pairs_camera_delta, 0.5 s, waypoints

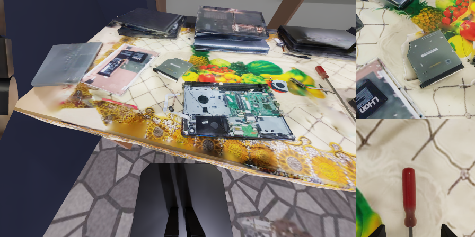R 656 -248 360, 9 16 98, 96 24 -13, 43. L -189 -321 241, 66 1 75, 49 75 -44, 99. Base. Camera 295, 0 -50 -87

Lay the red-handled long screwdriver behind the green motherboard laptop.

R: position x=-10 y=+15 z=+52 rotation rx=-0.5 ry=-0.7 rz=-1.9 grip=+1 | L: rotation rx=+0.0 ry=-0.1 rz=+0.1
